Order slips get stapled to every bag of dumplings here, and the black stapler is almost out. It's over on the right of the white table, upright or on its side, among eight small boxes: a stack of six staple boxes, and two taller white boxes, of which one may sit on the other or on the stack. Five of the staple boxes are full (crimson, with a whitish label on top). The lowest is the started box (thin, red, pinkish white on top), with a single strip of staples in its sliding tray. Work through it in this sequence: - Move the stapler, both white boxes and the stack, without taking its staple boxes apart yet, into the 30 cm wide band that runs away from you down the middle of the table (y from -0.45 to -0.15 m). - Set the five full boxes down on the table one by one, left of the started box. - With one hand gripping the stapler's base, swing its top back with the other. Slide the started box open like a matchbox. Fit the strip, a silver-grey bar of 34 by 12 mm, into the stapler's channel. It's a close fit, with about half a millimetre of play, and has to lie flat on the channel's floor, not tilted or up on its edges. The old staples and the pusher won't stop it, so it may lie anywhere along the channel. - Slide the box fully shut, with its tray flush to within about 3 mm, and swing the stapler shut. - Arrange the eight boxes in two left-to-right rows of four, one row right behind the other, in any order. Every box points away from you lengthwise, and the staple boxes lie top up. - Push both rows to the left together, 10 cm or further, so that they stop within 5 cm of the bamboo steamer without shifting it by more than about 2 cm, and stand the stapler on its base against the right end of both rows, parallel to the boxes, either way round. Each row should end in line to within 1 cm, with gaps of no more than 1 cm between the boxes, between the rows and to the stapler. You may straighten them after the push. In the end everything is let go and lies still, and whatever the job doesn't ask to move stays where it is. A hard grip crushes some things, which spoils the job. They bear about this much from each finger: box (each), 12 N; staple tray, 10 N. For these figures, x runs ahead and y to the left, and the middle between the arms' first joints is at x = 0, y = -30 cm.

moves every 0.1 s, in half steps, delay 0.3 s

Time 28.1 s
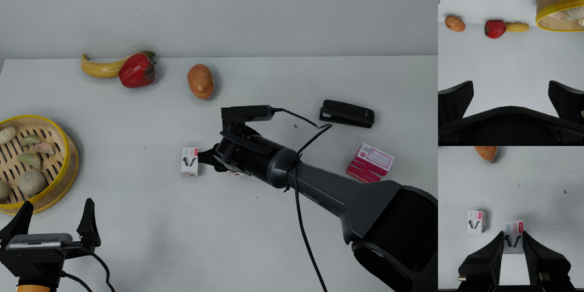C564 R500691332497595532600502504032 L427659299498520598400503498100

R451494480503506495500
R451494480503506497500
R446498479503506497500
R442498480503506497500
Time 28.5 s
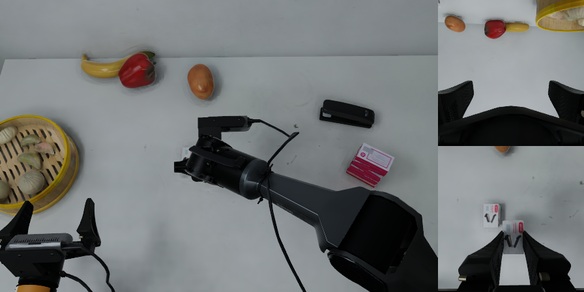C564 R489691327498595532600502502032 L427659299498520598400503498100

R453496482503506495500
R476510491503504495500
R494522501503504495500
R501528506
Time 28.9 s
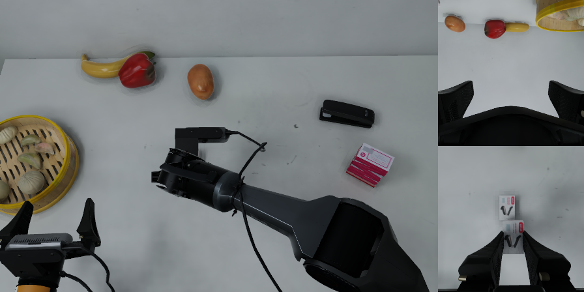C564 R479693322498595532600502500032 L427659299498520598400503498100

R502524508
R502518510
R500514510
R501510512
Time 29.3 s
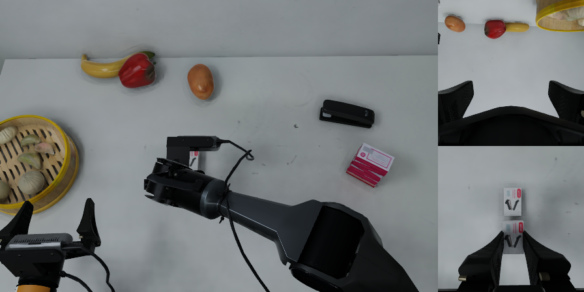C564 R477697320501595531600500498032 L427659299498520598400503498100

R503510514
R503512516
R503512516
R505506513
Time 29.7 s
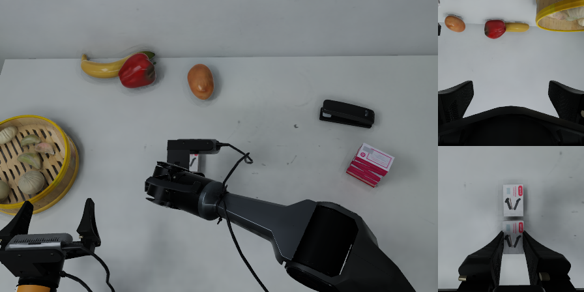C564 R476700321501595531600500498032 L427659299498520598400503498100

R505500513
R507496513
R506496511
R506496511
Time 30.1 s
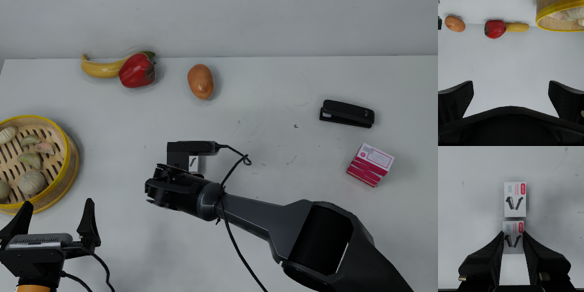C564 R476703321501595531600500498032 L427659299498520598400503498100

R507496513
R506496511
R504496507
R503498503
hold
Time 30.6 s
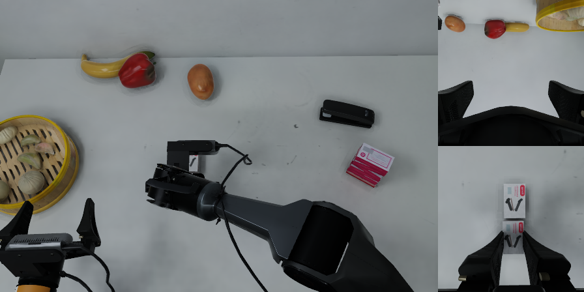C564 R476703321501595532600499498032 L427659299498520598400503498100

hold
hold
R500498500500500500512
R500498500500500500512
R500498500500500500506
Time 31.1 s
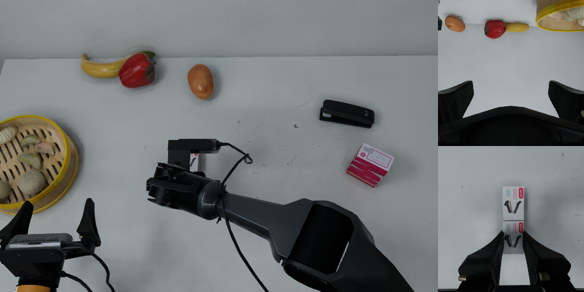C564 R477702322502594533600499498032 L427659299498520598400503498100

hold
hold
hold
R502460500502504502500
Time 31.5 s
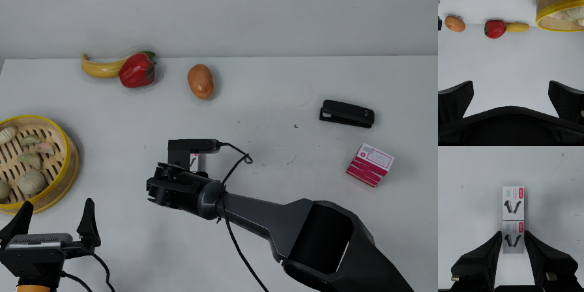C564 R477702322502594533600499498042 L427659299498520598400503498100

R506422499505506503500
R528424498495504513513
R550444495483500524513
R568476493477500534519
R572496490476502540513
R570498491483506545518
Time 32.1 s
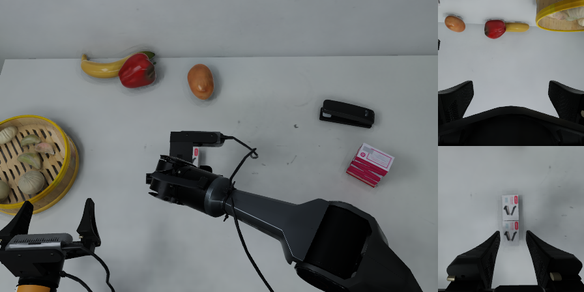C564 R479693323499594533600503496052 L427659299498520598400503498100

R566496492490510547513
R567492496500516547515
R569490497506520546510
R541490501507516531505
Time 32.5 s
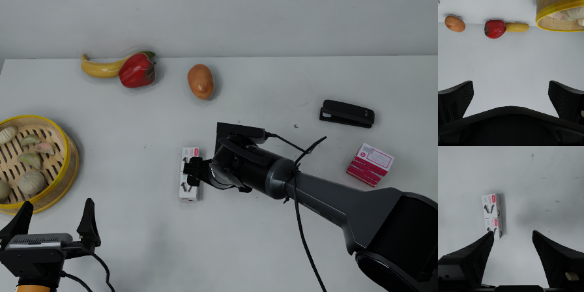C564 R494691322480596521597522491076 L427659299498520598400503498100

R544490505514518526506
R556488504520522524506
R546490504516518519500
R553490507522522516500
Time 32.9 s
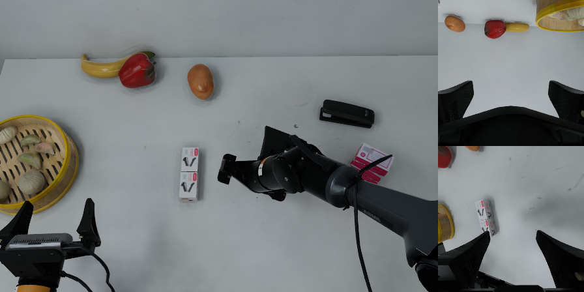C564 R506691320463590525589542481089 L427659299498520598400503498100

R561490507527526512500
R551492507523522509500
R557490508526524505500
R567488508531526499500
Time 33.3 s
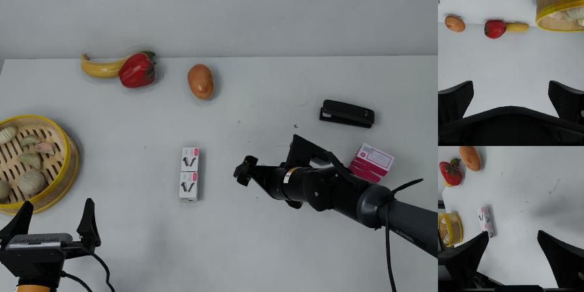C564 R515690320459583537582552477093 L427659299498520598400503498100

R553490509524520497500
R561492509525522491500
R569492507527524484500
R583494504529526475500
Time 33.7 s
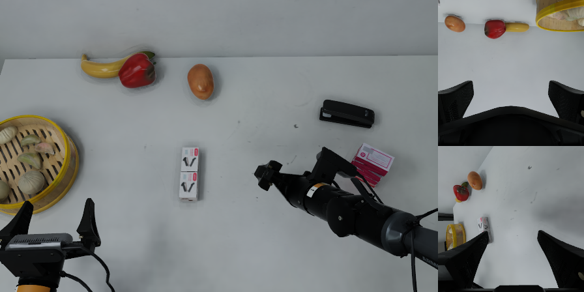C564 R525689319462576553578557474093 L427659299498520598400503498100

R587492503530526471500
R586492502525526466500
R584492502522524462500
R580492501518524459500
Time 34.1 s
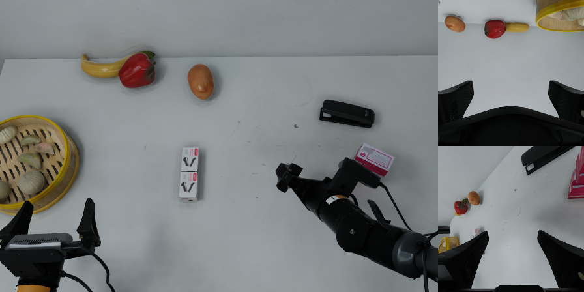C564 R536689320476570567580554472093 L427659299498520598400503498100

R578494499513524456500
R575498496509524455500
R571502495502524454500
R550502495501518467500
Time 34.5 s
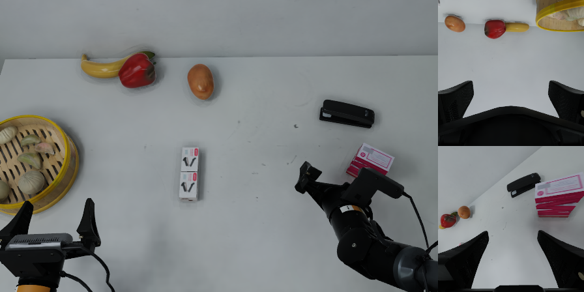C564 R548687321498563578585542468093 L427659299498520598400503498100

R544502494499516469500
R536498498500516473500
R534498499498516474500
R525496501500512480500
